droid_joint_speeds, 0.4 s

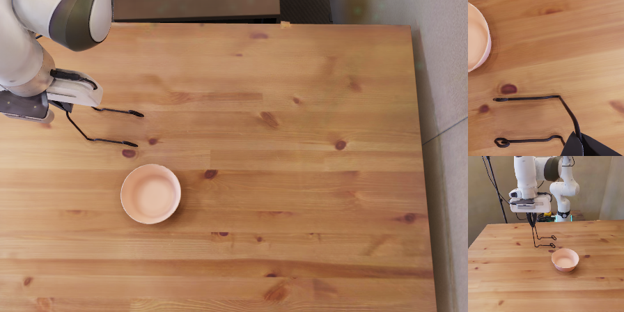R joints -26 1 1 -115 0 116 30, 503 -244 139, 2 2 -100, -20 -98 -2, 5. Camera 815 85 954, -23 0 -97, 4 100 -1

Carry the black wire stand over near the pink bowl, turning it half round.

[0.00, 0.01, 0.00, -0.03, 0.00, 0.04, 0.00, 1.00]
